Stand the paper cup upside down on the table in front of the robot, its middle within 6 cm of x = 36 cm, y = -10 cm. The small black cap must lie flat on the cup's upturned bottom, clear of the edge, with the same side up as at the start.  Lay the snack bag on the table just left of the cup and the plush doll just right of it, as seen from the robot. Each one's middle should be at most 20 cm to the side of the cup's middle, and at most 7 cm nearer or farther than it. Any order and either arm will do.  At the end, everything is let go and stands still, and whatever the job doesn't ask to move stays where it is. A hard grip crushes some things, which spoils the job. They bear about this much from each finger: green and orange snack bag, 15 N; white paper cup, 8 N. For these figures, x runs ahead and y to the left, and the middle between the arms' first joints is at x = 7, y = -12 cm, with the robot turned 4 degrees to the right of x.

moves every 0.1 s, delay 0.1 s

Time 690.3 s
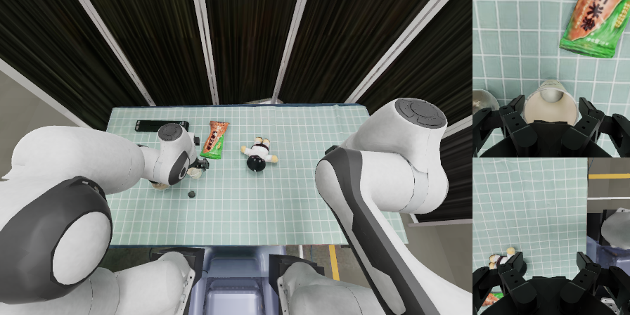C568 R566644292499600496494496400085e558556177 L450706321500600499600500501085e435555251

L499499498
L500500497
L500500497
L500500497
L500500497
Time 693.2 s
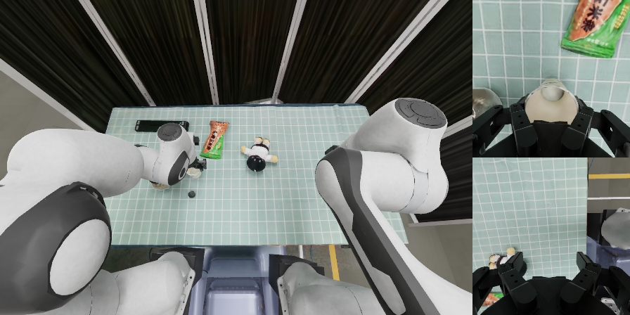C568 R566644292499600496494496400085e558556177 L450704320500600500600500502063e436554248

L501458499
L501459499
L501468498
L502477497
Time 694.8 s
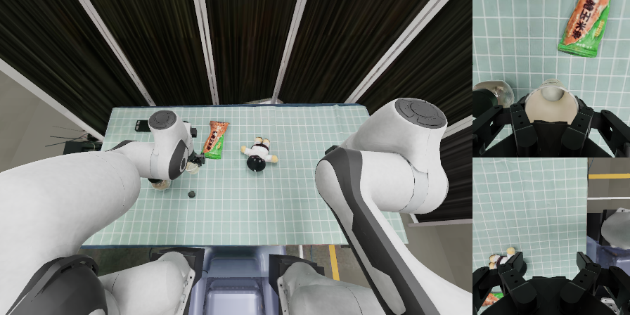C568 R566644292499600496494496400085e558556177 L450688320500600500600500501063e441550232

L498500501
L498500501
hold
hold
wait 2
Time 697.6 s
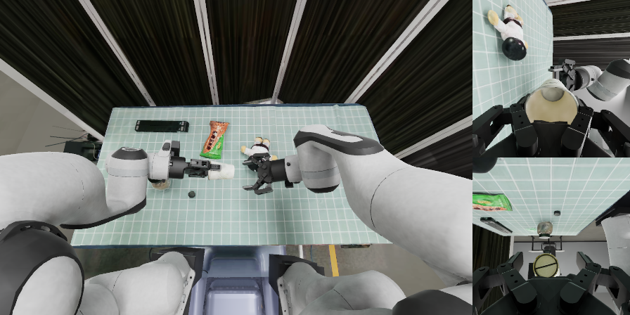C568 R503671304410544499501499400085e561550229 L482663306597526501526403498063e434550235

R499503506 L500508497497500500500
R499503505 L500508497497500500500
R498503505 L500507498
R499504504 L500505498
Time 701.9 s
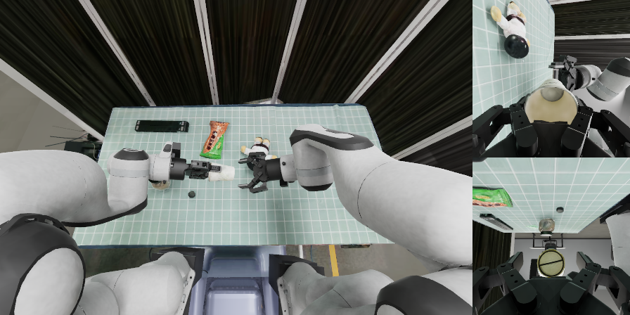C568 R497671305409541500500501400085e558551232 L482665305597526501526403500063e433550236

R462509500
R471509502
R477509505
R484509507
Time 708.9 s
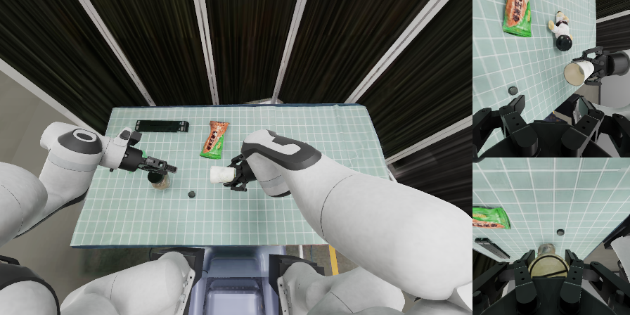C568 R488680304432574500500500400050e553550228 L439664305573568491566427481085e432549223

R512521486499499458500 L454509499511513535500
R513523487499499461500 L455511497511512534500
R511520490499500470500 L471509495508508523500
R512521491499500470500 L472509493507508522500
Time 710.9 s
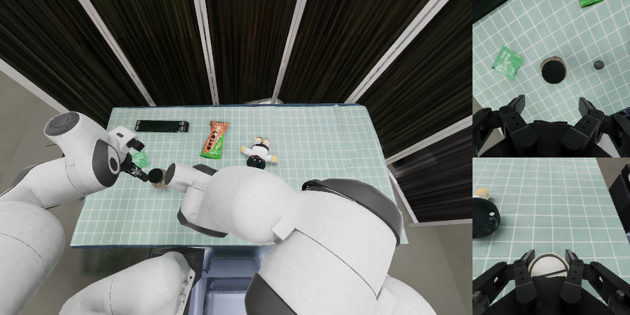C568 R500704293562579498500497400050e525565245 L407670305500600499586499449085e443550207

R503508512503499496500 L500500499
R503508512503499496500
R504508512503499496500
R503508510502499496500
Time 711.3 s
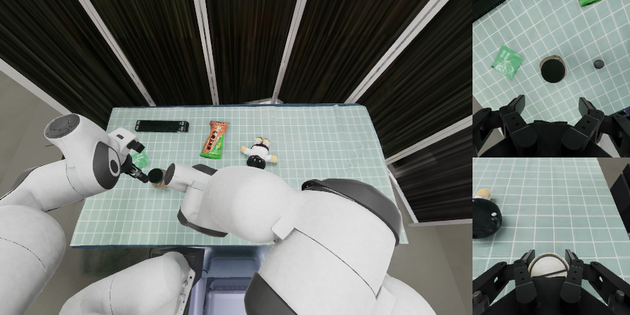C568 R500705294562578499501499400050e524565245 L408670304500600500586500449085e444550206

R502507507501500497500
R501505503
R501502501
hold
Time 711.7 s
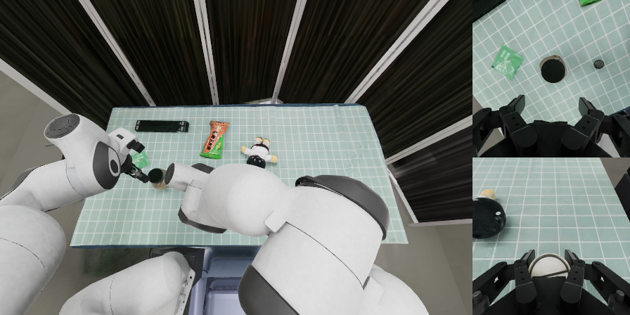C568 R501706296564577500501500400050e523567247 L407670304500600500586500449085e444550206

hold
hold
R501501500500500499535 L500500501500500500475
R501501500500500500535 L500500501500500500475
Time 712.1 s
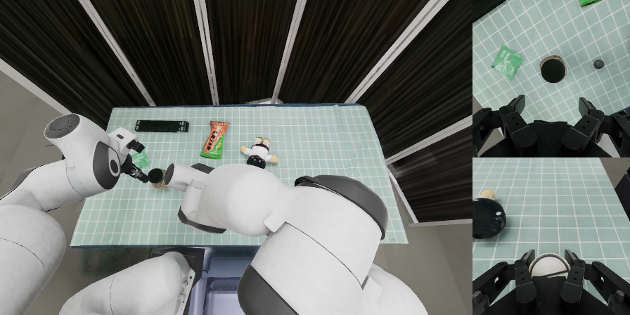C568 R501706296564577501501500400050e522567247 L407670304500600500586500449084e444550206

R501501500500500500535 L500500501500500500476
R499499500500500500523 L500500501500500500490
R497497500500499501512
R496496500
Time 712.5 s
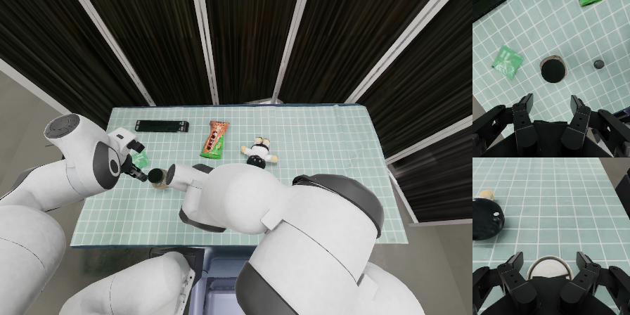C568 R502707296565576500500500400085e522568247 L407670304500600500586500449060e444550206

R497496499
R499497499
R500497499
R500497499
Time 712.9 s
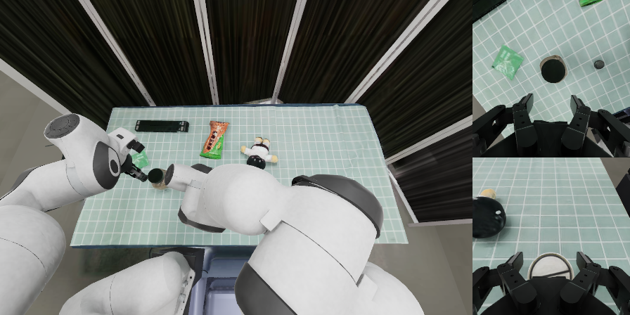C568 R501707296565576501501500400085e522568247 L407670304500600500586500449060e444550206

R501497499
R501497499
R501497499
R501497499
R497487499
R494478498
R493461504
R493447509
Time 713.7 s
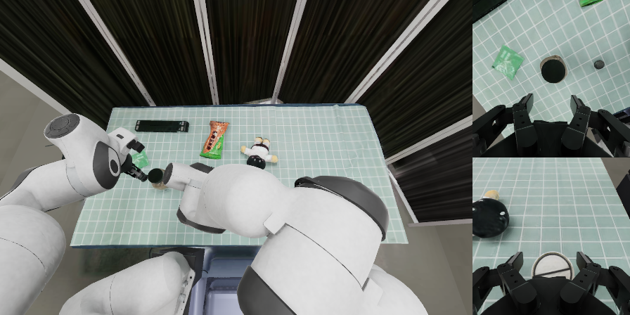C568 R500704297564577502502501400085e523566246 L407670304500600500586500449060e444550206

R498451515495491505500 L508506498499498500500
R502461518490481510500 L516512496499496500500
R511476520487472514500 L530523493498492500500
R519487520486468516500 L542533489497490500500
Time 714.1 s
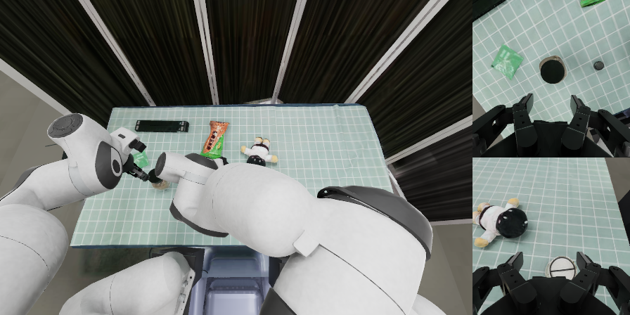C568 R497690303559580506514497401085e530561241 L409671304499600499588501452060e444550207

R528496522486465517500 L556543485497487500500
R532499524486465517500 L564549483497485499500
R534500527487464517500 L566549483497484498500
R534500529487464517500 L562547483497484498500
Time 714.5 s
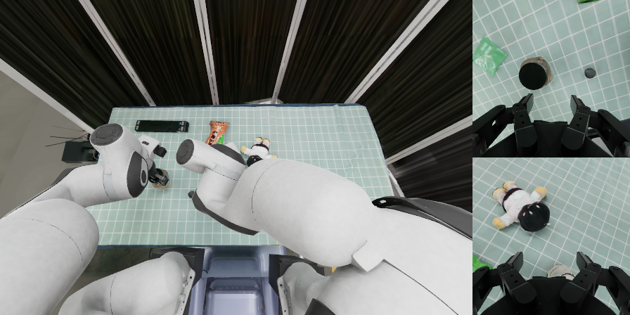C568 R503688312541590512550489414085e540556238 L423682301496600496593503463060e445550211

R532501529487465518500 L554541485497485497500
R529502527486466518500 L548537487497486497500
R526502525487469517500 L540531489497488497500
R523502524488471516500 L535527490498490497500
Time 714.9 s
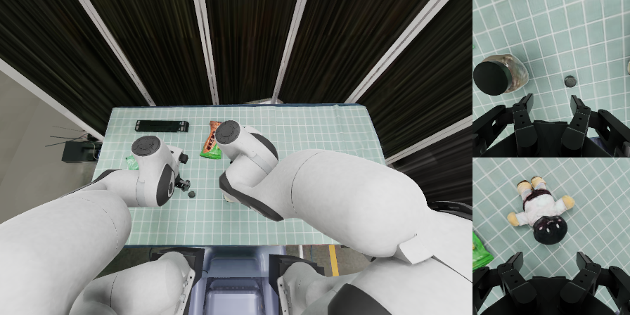C568 R512688323520597511581490442085e547554237 L439693297495600493597503475060e445549219

R518502520490476514500 L528521491498491497500
R513503519491480512500 L522517493498493497500
R507503516493485509500 L515511495499494497500
R502505514494489507500 L509506497499496497500
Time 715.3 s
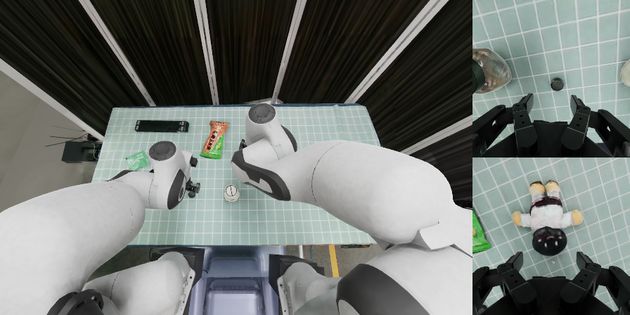C568 R520687329505600505594496466085e550554239 L446699295496599491598503481060e444549225

R497507509495494505500 L506503499500497497500
R494509506495497504500 L505501499500497497500
R492510504495500503500 L505501499500497497500
R493511503496501502500 L505501499500497497500
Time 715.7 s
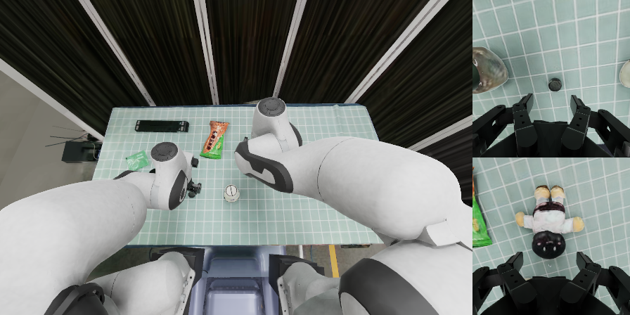C568 R521685331502600504597499475085e551554239 L447700295496599490598502482060e444549227

R494510504496501502500 L504501499
R494510504496502502500 L503501499
R496509504497501502500
R497507504
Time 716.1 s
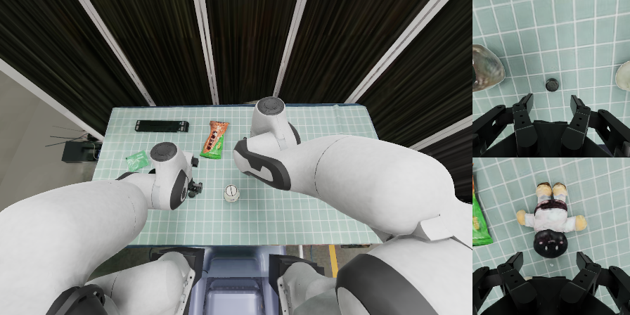C568 R520687331501600501597500474085e551555241 L448700295498600490599500485060e444549227

R499504503 L498501499
L498501499
R500498499 L498501499
R500496498
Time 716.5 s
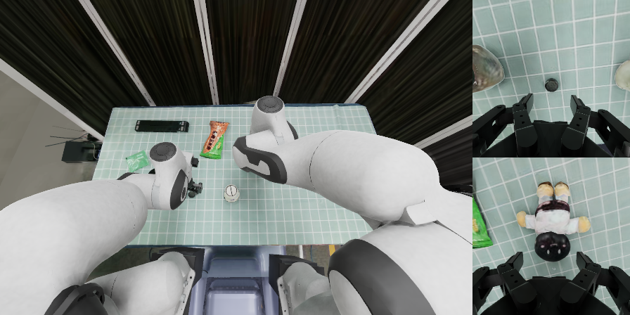C568 R520689333500600500597500474085e550556244 L448700295499600490599500485060e444549227

R500496497
R500497497
R501497497
R501497497
R501497497
R501497497
R501497497
R501497497
R501498497
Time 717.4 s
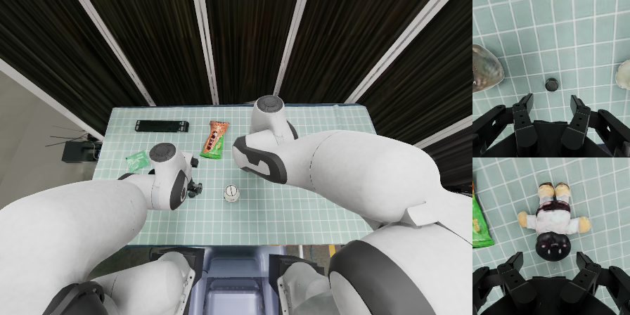C568 R519688333500600500597500474085e550556243 L448701295499600490599500484060e444549227

R501500497
R501501497
R501501498
hold
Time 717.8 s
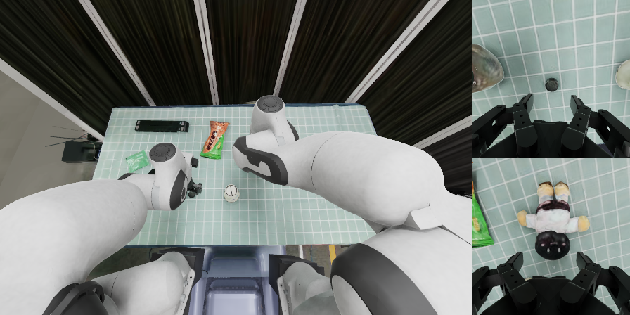C568 R520688332500600500597500474085e550555243 L448701295499600490599500484060e444549227

hold
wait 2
L499509501
L499519501
L499529501
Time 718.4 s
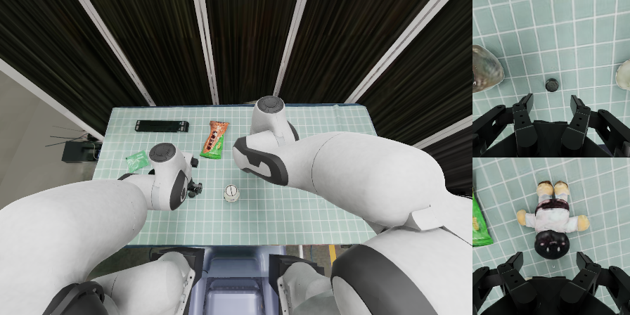C568 R520688332500600500597500474085e550555242 L448701295499600491599500484060e443549229

L499536500
L500537501
L502534502
L503528503
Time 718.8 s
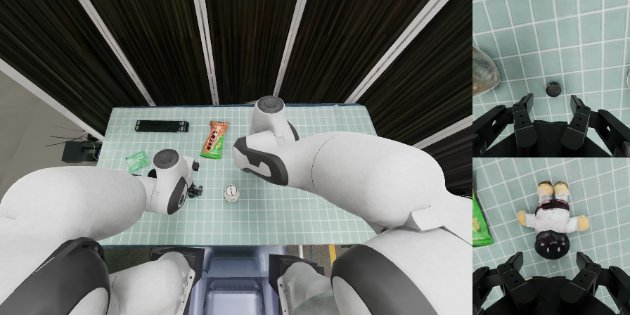C568 R520688332500600500597500474085e550555242 L447708294497600492599501483060e440551238

L502523506
L502516507
L502510507
L503506506
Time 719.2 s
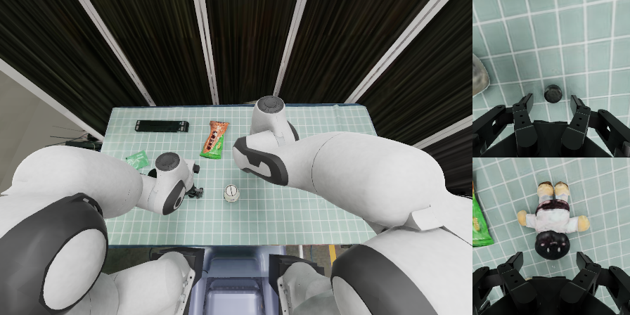C568 R520688332500600500597500474085e550555242 L447714294499600491599500484060e435553247

L503503506
L503502506
L503502506
L503502505
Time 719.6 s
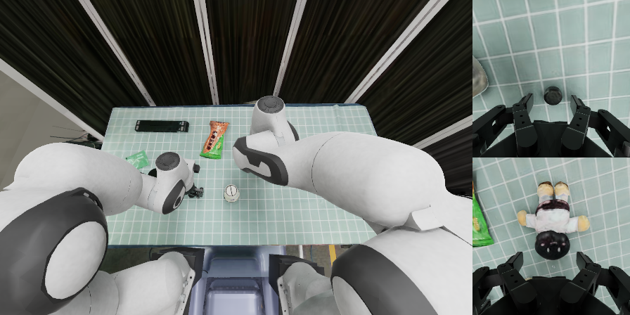C568 R520688332500600500597500474085e550555242 L447715294499600491599500484060e435554249

L502503502
L501503500
L500502499
hold
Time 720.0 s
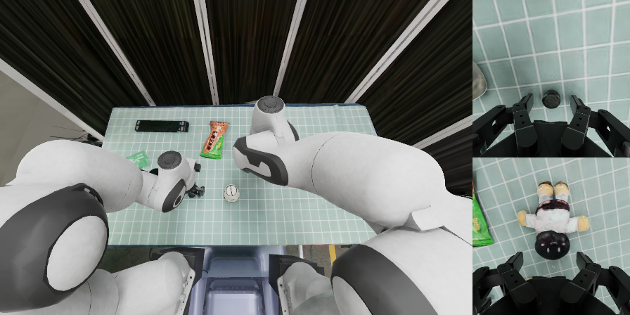C568 R520688332500600500597500474085e550555242 L448715295499600491599500485060e434554250

hold
L499498500
L499498500
L499498500
L499498499
L499498499
L499498499
L499498499
L499498500
L499498500
L499498500
L499498500
L499498500
L499498500
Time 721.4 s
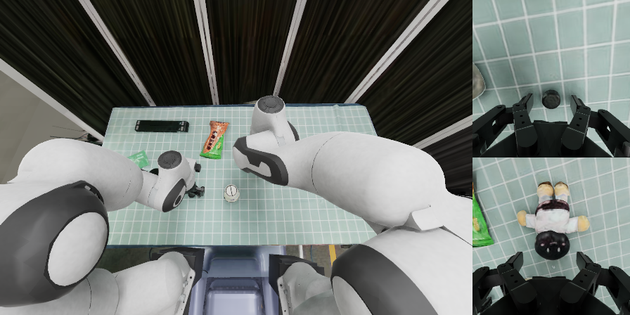C568 R520688332500600500597500474085e550555242 L448716295499599490599499485060e434555251

hold
hold
hold
hold
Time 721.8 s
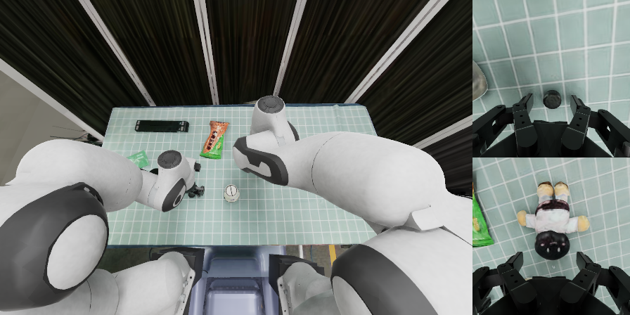C568 R520688332500600500597500474085e550555242 L448715296499600490599500485060e434554250

hold
hold
R504502510 L501501498500500500460
R507503520 L500501498500500500460
R513505536 L500501499500500500460
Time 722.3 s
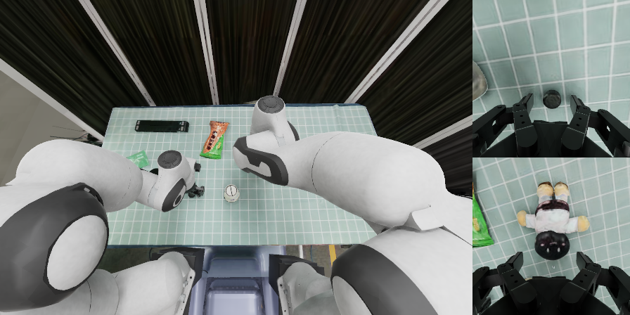C568 R520688332500600500597500474085e550555243 L448715295499600490599500485052e434554250

R517507551499501500500 L500500500500500500471
R519513561 L500500500500500500486
R520519566 L500500500500500500489
R516535557 L500500500500500500489
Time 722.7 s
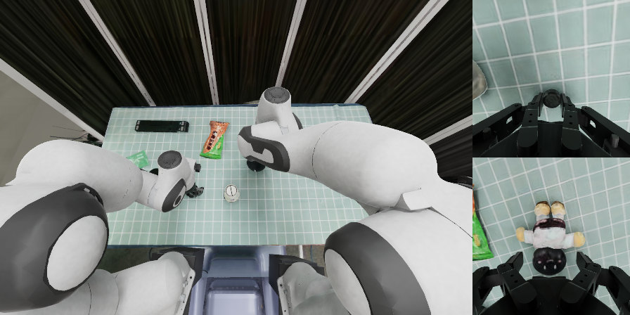C568 R525688343500600502596501473085e550558249 L448715295499599490599500484027e434554250

R511548546 L500500500500500500489
R504556530 L502489500
R499557519 L504478500
R496550513 L515461500
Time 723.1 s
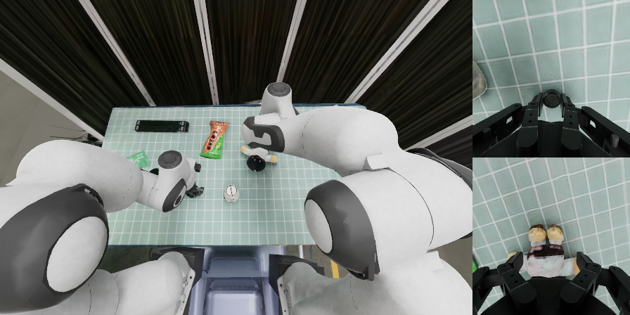C568 R530700354501600500596499473085e549567261 L448715295499599490599499485027e435554248

R496541511 L524447500
R495529510 L541441499
R495521510 L557441499503501502490
R495512510 L568448499503501501490
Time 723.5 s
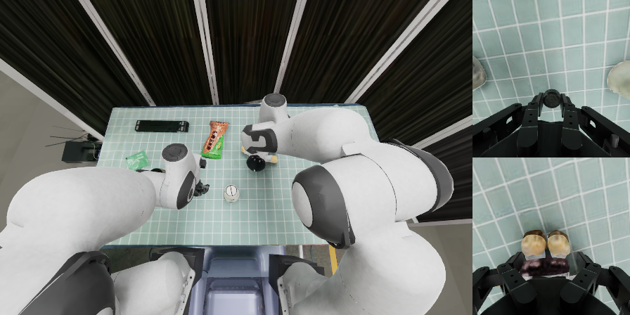C568 R530713355501600500596499473085e547573269 L457703295499599488599499485027e443550233

R495507509 L573456499
R495503509 L569467499
R495502509 L563475500499497497490
R496502509 L555484500498497497490
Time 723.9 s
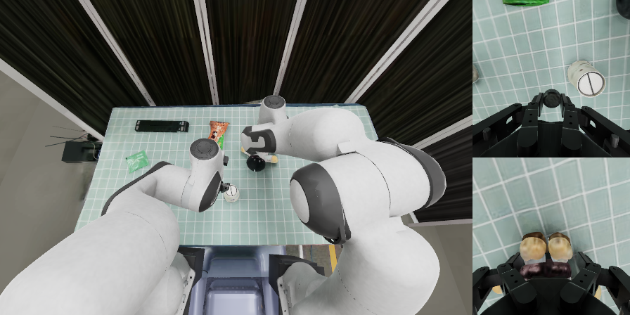C568 R530715355501600500596499473085e547575270 L477689294495600492598503482027e450550216

R496502508 L548490500498497497490
R496503507 L538499500497497497490
R497503504 L530507500497497497490
R498502502 L521510500496497497490
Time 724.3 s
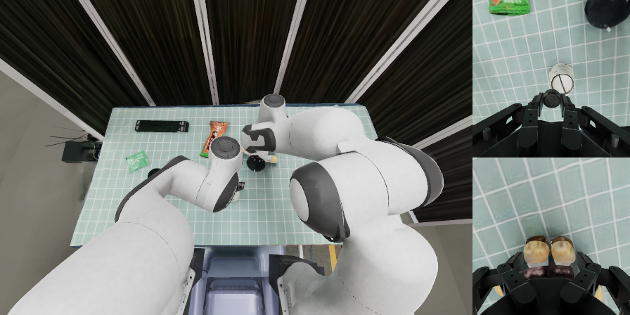C568 R529715357500600500596500473085e547575271 L488685294495600494598504482027e451550214

R500501500 L515510502496497497490
L511508504497498497490
R500498498 L510506506498498497490
R500498498 L509505506499498497490
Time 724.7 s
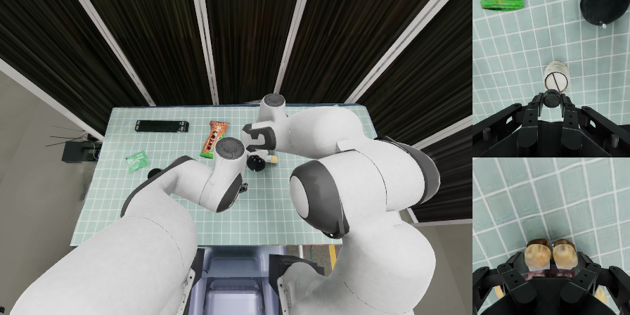C568 R529716357500600500596500473085e548576272 L490687293496600491598503483027e451550217

R500498498 L508504507499498497490
R500498498 L507504506499498497490
R500498498 L505504504
R500498498 L503503503
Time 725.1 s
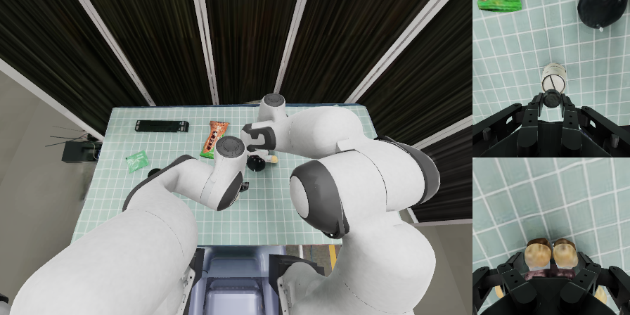C568 R528716357500600499596500473085e548576272 L492687294498600491599501484027e450550219

R500498498 L501502501
R500498498
R500498498
R500498498 L499498499
